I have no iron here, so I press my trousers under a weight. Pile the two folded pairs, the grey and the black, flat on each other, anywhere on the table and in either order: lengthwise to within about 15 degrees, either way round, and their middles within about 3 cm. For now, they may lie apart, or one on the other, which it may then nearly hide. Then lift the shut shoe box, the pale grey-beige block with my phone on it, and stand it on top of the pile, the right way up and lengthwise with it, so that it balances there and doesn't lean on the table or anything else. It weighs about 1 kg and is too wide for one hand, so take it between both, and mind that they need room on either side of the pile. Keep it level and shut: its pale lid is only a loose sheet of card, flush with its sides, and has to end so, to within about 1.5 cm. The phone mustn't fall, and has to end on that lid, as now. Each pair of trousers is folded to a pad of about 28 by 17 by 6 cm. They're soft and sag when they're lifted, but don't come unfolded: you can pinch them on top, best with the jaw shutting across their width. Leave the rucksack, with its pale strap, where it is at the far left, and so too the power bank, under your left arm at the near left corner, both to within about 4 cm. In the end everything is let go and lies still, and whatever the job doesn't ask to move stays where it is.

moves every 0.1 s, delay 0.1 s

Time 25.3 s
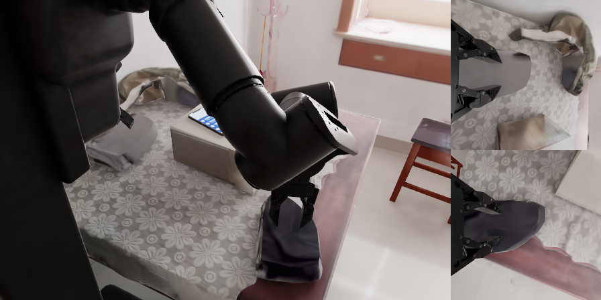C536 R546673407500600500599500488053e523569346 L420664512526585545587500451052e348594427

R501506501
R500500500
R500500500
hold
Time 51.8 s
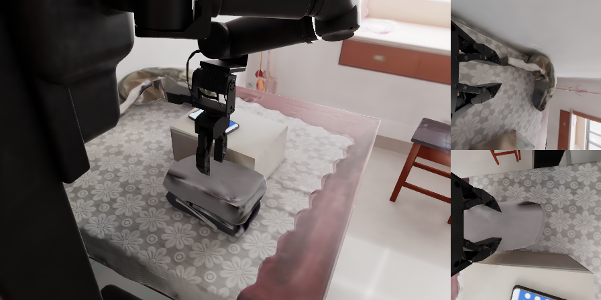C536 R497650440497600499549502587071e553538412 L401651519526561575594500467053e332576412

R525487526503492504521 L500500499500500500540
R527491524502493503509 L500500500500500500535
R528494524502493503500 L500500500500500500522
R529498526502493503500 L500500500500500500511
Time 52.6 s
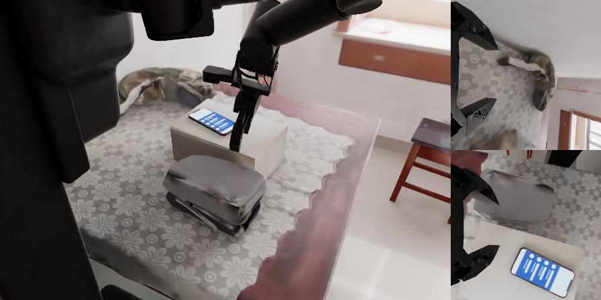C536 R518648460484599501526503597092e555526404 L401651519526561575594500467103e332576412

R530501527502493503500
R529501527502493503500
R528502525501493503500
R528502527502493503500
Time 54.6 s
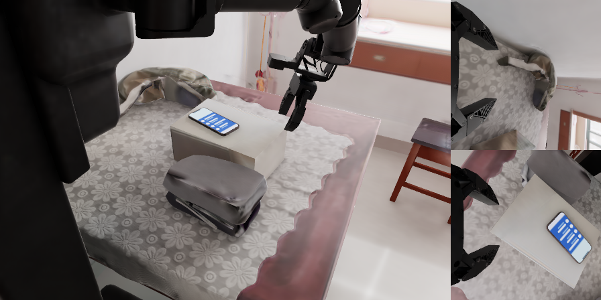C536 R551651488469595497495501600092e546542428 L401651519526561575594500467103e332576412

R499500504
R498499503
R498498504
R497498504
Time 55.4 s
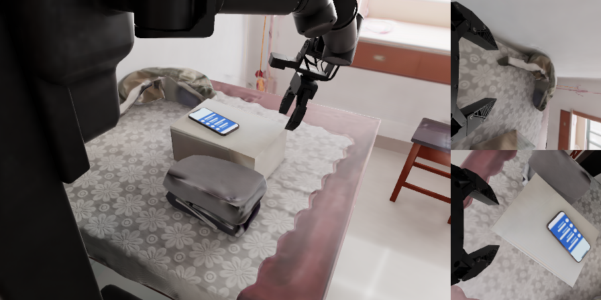C536 R551651489469595498494501600092e545544430 L401651519526561575594500467103e332576412

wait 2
L503499500500501500500e501501500
L512499501501504499500e503504502
L525497502502509498500e505508504
L536496502503513497500e508511505
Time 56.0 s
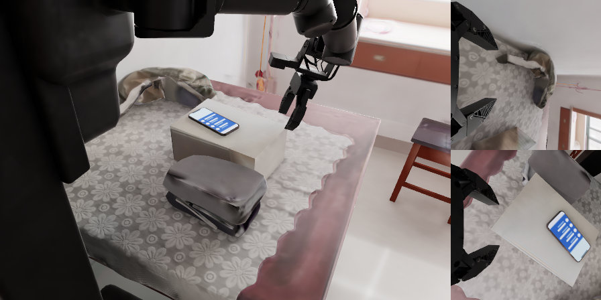C536 R551651489469595498494500600092e545544430 L406650519532560573592499460103e333578413

L544496500503517496500e511514507
L550496497503520497500e513516509
L554496495504522497500e515518511
L557496491503523497500e517519512
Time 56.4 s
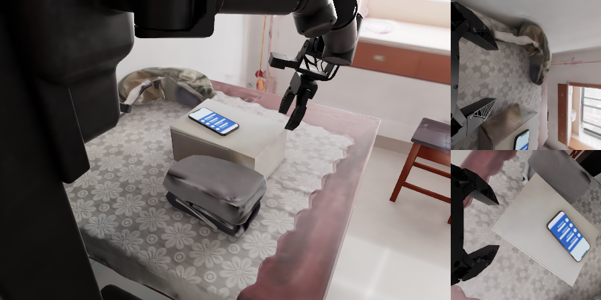C536 R551651489469595498494500600092e545544430 L426649517554556563576498435103e337583416

L555497486502524499500e518520513
L553497484502525500500e519519515
L548499482502525500500e520518516
L542500481501523501500e520517516
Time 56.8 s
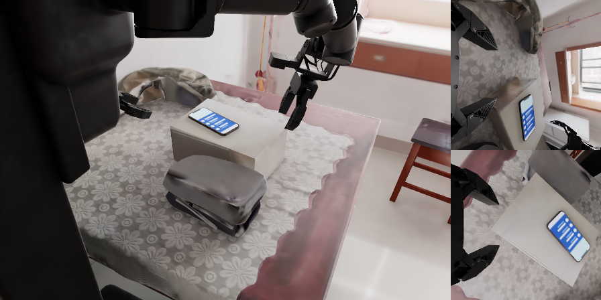C536 R551651489469595498494500600092e545544430 L449650507575555536544500410103e345591422

L535501480500522503500e519516516
L529501482500520504500e519514516
L523501485500517504500e517512515
L518501486499515503500e515510514
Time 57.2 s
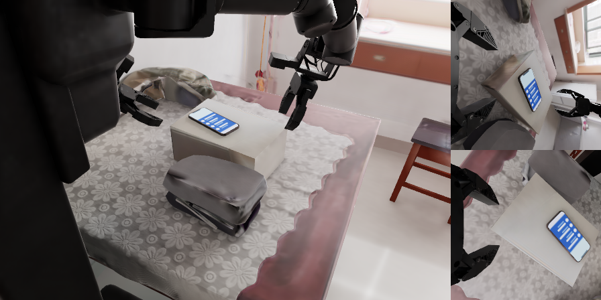C536 R551651489469595498494500600092e545544430 L459651499579560516519501402103e351596427

L513501490499512503500e513508512
L509501494500509503500e510506509
L506499497500505501500e506504506
L503499500e503502503
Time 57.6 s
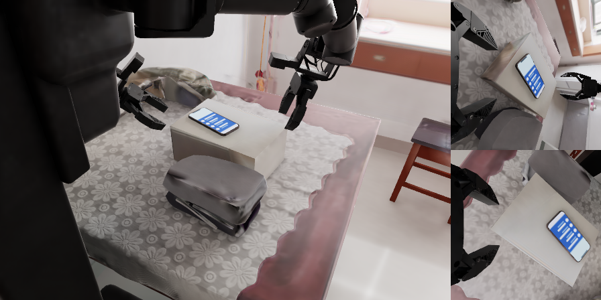C536 R551651489469595498494500600092e545545430 L463652496578563504506500400103e355598431

hold
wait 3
R499508500 L508507501500501496500
R499517499500501500500 L515515501500501491500
R497522498 L516520503500501490500
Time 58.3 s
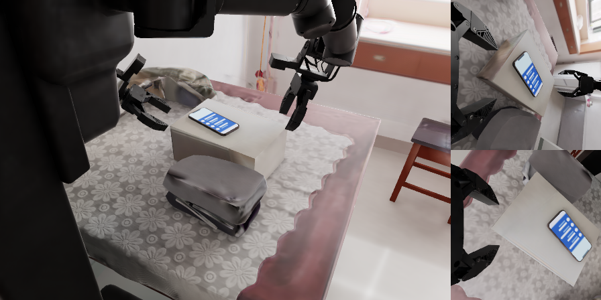C536 R551653490469595499495500600092e543547431 L466654495582557503504500400103e356599433

R497523498 L515521503500501490500e500503520
R495522499 L516520504500501491500e500504525
R494521499500501500500e490517504 L513520501501502494500
R495514499 L510512501501501496500
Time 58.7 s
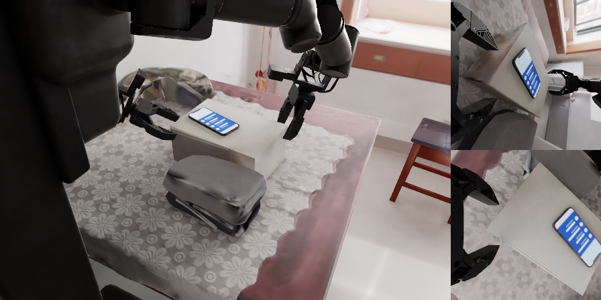C536 R550661490469595499496500600092e539554433 L473662496589546502502500400103e358600438

R494511499 L508509500
R494509501 L509509500e501501514
R494507500 L507506500500500499500e498500515
R494503502 L504501499
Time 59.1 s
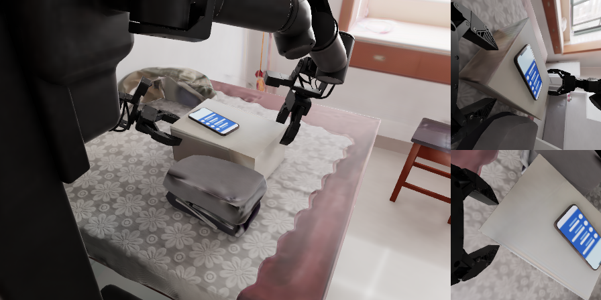C536 R547665490469595499496500600092e538556433 L476665496590544502502500400103e360601442

R493500503 L505498498500501499500
R493499503501500501500 L506497496
R493498503 L505497496
R491498504 L506496495e496499508
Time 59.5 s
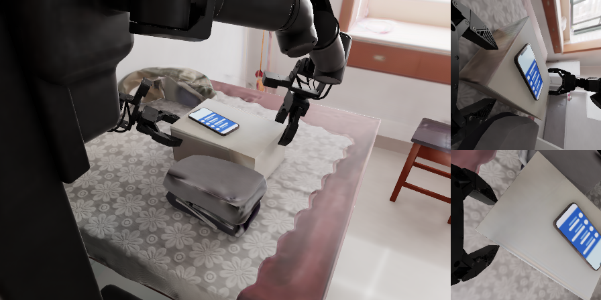C536 R547665490469595500497500600092e538556433 L476666496590544502503500400105e359601444

R489498506501499503500 L507495494500501498500e495499509
R486498507501498503500e495504504 L507494493500503498500
R486498508502499503500 L507494492500502498500
R487498508502499503500 L507494493
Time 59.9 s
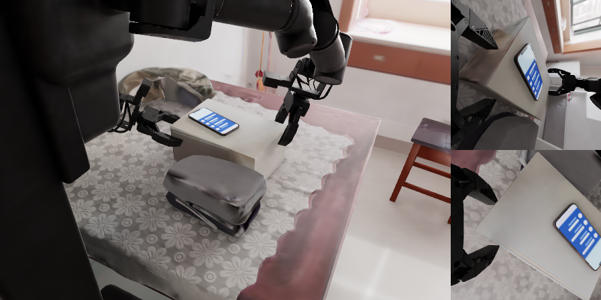C536 R547665489469595499497500600093e538556433 L476666496590544502502500400105e358601445

R487497508502499503500 L507494493
R487498508502499503500 L507494492
R487497508502499503500 L507494492
R487497508502499503500 L507494493
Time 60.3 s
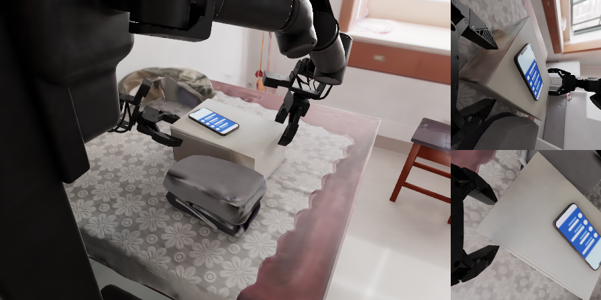C536 R547665490469595499497500600093e538556433 L476666496590544502502500400105e358601445

R487498508502499503500 L507494493
R487498508502499503500 L507494492
R487498508501499502500 L507494492
R487497508501499502500 L507494493
R487497508502498503500 L507494493
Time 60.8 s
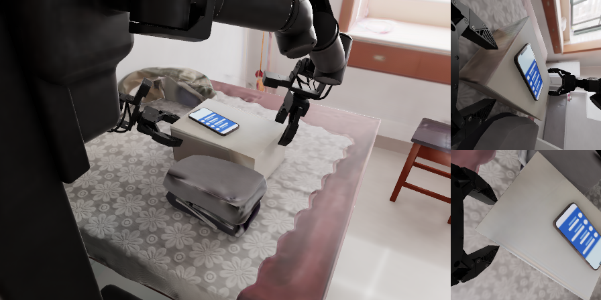C536 R547665490469595499497500600093e538556433 L476666496590544502502500400105e358601445

R486497509502498503494 L508493492500502498500
R486497509502499503494 L509492492500502497500
R486496511502499503494 L510490493500502497500
R486496512503499503504 L510488493500502497500
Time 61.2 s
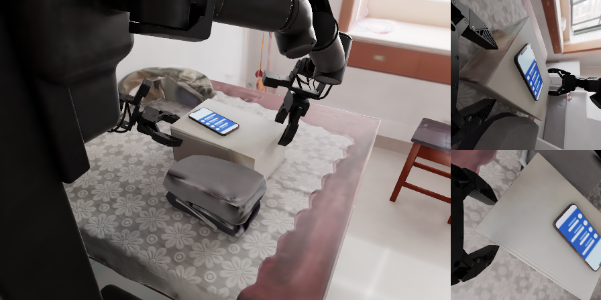C536 R547665489469595498496501600092e538556433 L476666496590544502502500400105e358601446

R485492512503499503500 L511484493500502496500
R484489513503500504500 L511480492500502496500e496499504
R484480512503499504500 L511472491500502496500e492497503
R485474511503499503504 L511467489500503496500
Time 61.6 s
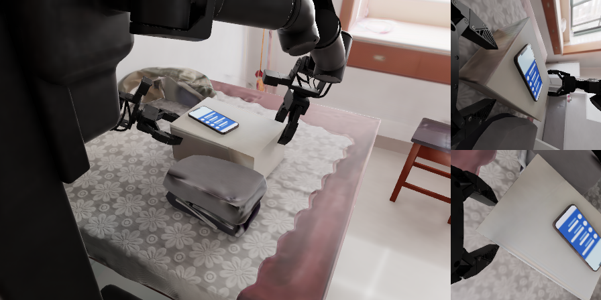C536 R547662489469595498497501600088e541551431 L476662497590545503503500400105e356600446

R486469512503498503500 L512463488500503496500
R484468513503498504500 L511462489500503496500
R483478513503498504504 L510471489500503495500
R483488512503498504500 L510481489499503495500
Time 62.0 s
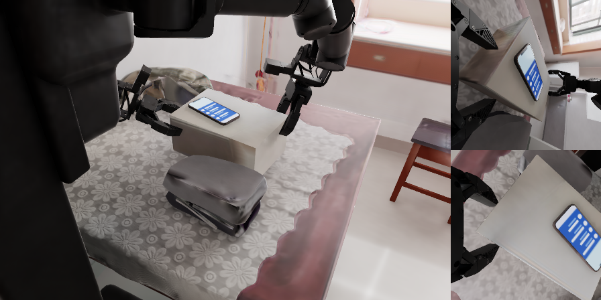C536 R547654490469595499497500600087e545545429 L476655497590544503503501400105e353599446

R483494510503498504500 L510487488499503496500
R483495510503499504500 L510487489499503496500
R483495510503499504500 L510487489500503496500
R483494511503498503500 L510487489500502496500
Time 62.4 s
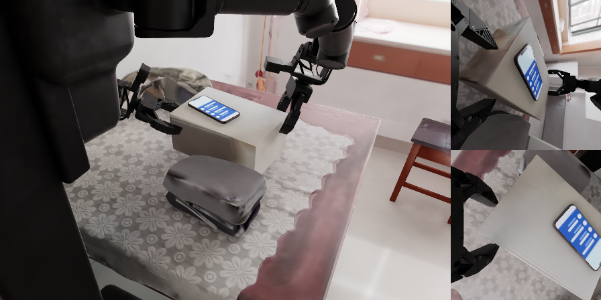C536 R547654489469595499497500600087e545544429 L476655497590544502503500400105e353599446

R483494511503498503500 L511486489500502496500
R484494511503498504500 L511486489500503496500
R484495510502499504500 L511486490499503496500
R484495510502499504500 L511486490499503496500
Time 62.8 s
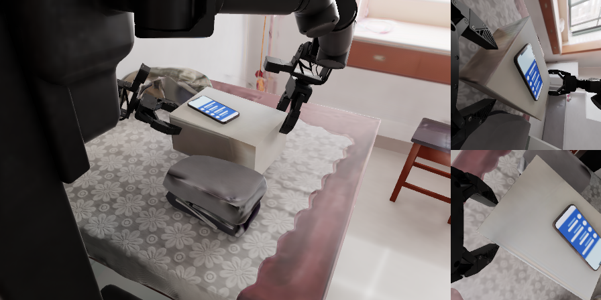C536 R547654489469595499497500600087e546544428 L476655496590544502503500400105e353599446

R483495511503499503500 L511486491500502496500
R483495512503498503500 L511486491500502496500
R483494511503498504500 L511486491500503496500
R483494511502498504500 L511486490500503496500
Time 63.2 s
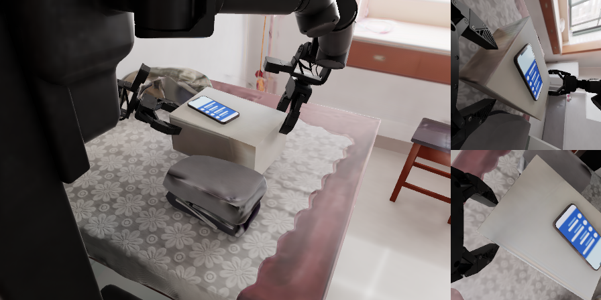C536 R547654490469595499497500600086e546544428 L476655496590545502503500400105e353599446

R483494510502498504500 L511486490500503496500
R483494511503498504500 L511486491500502496500
R483495511503498504500 L511486491500502496500
R483495511503498504500 L511486491500502496500
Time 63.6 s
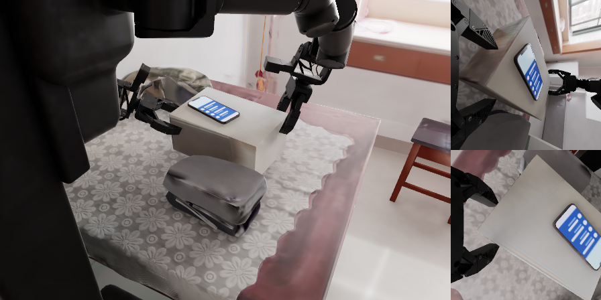C536 R548654490469595499497500600086e545544429 L476655496590544502503500400105e353599446

R483495510502498504500 L511487490500503496500
R483494510502498504500 L511487490500503496500
R483494510503498504500 L511487490500502496500
R483494511503498504500 L511487491500502496500
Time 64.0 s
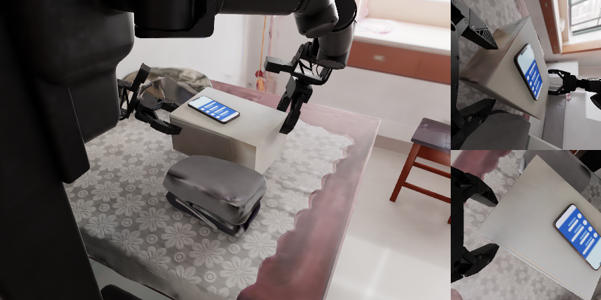C536 R548654490469595499497500600086e545544429 L476655496590545502503500400105e353599446

R483494511503498503500 L511487491500503496500
R483495510502498503500 L511487490500503496500
R483495510502498504500 L511486490500503496500
R483495510502499504500 L511486490500503495500
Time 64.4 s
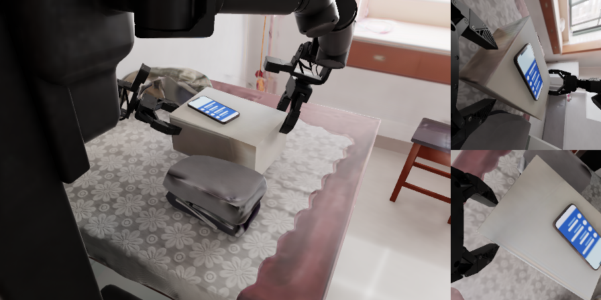C536 R547654490469595499497500600086e546544429 L476655496589545502503500400105e353599446

R483495510503499504500 L511486490500502495500
R483494510503498504500 L511485490500502496500
R483494511503498504500 L511485490500502496500
R483494511502498503500 L512485490500503496500
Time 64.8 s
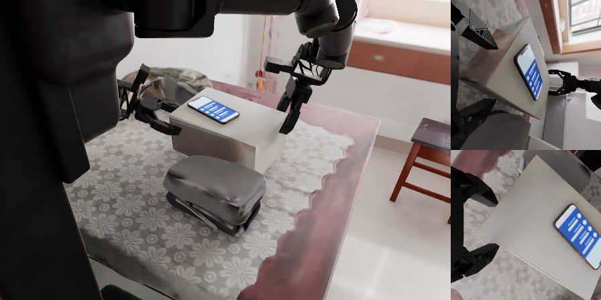C536 R547654490469595499497500600086e546544429 L476655496589545503503500400105e353599446

R483494511502498503500 L511486491500503496500
R483494511503498504500 L511486491500503496500
R483495510503498504500 L511486490500503496500
R483495510503498504500 L511486490500503496500
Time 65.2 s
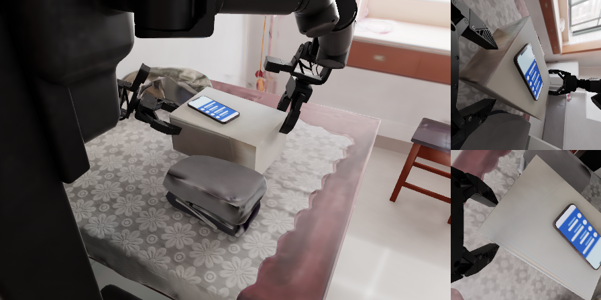C536 R548654490469595499497500600086e545544429 L476655496589545502503500400105e353599446

R483495510502498504500 L511486490500502496500
R483495510502498504500 L511486491500502496500
R482495510503498503500 L511487491500503496500
R482495510503498503500 L511487490500503496500
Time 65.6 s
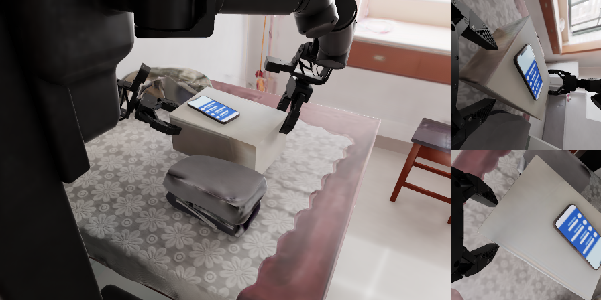C536 R548654490470595499497500600086e545544429 L476655496589545503503500400105e353599446

R483494510502498504500 L511486490500503495500
R483494510502498504500 L512486490500503495500
R483495510502498504500 L511486491500502496500
R482495510503498504500 L511486491500502496500
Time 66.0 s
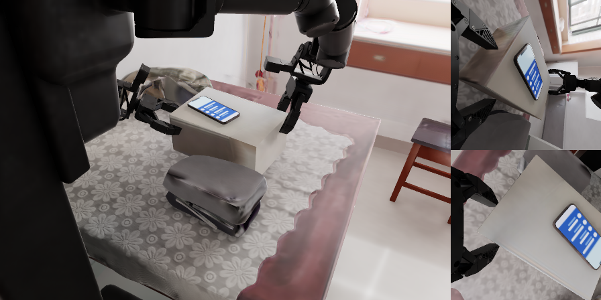C536 R548654490469595499497500600086e546544429 L476655496590544502502500400105e353599446

R483495510503498504500 L511486491500502496500
R483495510502498504500 L511486490500502496500
R483495510502498504500 L511486490500502496500
R482495510502498504500 L511487491499503496500
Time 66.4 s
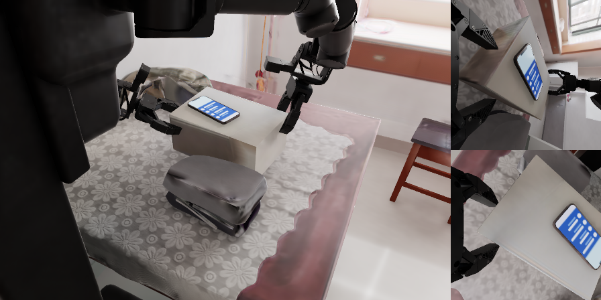C536 R548654490469595499497500600086e545544429 L476655496590544503503500400105e353599446

R483495510503498504500 L511487491499503496500
R483495511503498504500 L511486491500502496500
R482495511503498504500 L511486491500502496500
R482494510502498503500 L511486491500502496500
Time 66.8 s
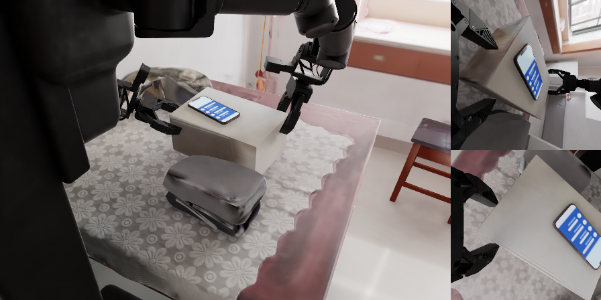C536 R548654490469595499497500600086e545544429 L476655496590544502502500400105e353599446

R482495510502498503500 L511487491500502496500
R482494510503498504500 L511486491500502496500
R483495510503498504500 L511486490500503496500
R483495510503498504500 L511486490500503496500
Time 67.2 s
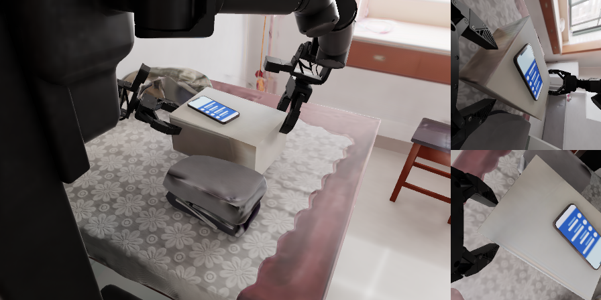C536 R548654490470595499497500600086e546544429 L476655496590545502503500400105e353599446

R483495510502498504500 L511486490500503496500
R482495510502498504500 L511486490500502496500
R482495510503498504500 L511486491500502496500
R483495510503498504500 L511486491500502496500
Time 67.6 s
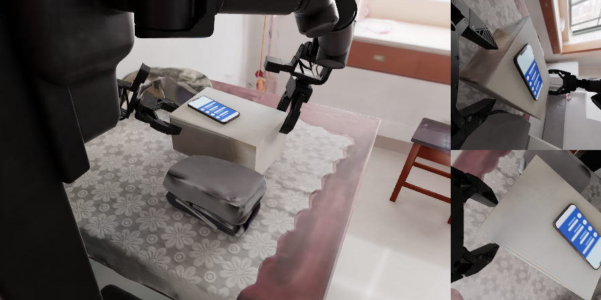C536 R548654490469595499497500600086e545544429 L476655496589545503503500400105e353599446

R483495510502498504500 L511486490500503496500
R483495510502498504500 L511486490500503496500
R482495510503498504500 L511487491500502496500
R482495510503498504500 L511487491500502496500
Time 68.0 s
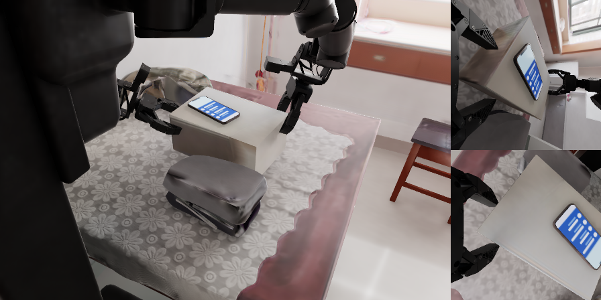C536 R548654490469595499497500600086e545544429 L476655496589545502503500400105e353599446

R482494510502498504500 L511487491500503496500
R483494510502498503500 L511487490500503496500
R483494511503498503500 L511486491500502495500
R483494511503498504500 L511486491500502495500
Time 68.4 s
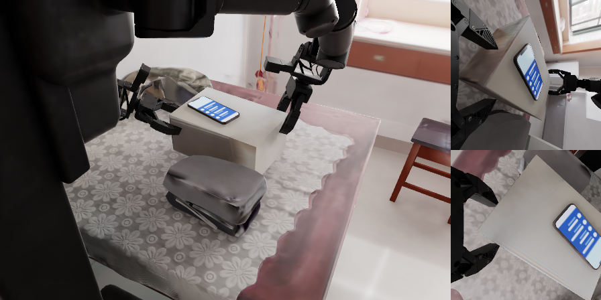C536 R548654490470595499497500600086e545544429 L476655496590544502503500400105e353599446

R483495510502498504500 L511486490500503496500
R483495510502498504500 L511486490500503496500
R482495510502498504500 L511486491500502496500
R482495510503498504500 L511486491500502496500
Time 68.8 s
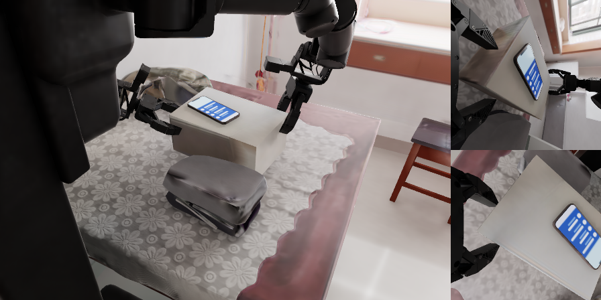C536 R548654490469595499497500600086e545544429 L476655496590544502503500400105e353599446

R483495510503498504500 L511486491500502496500
R483495510502498504500 L511486490500503496500
R483495510502498504500 L511486490500503496500
R483488510503498503500 L511479490500502496500
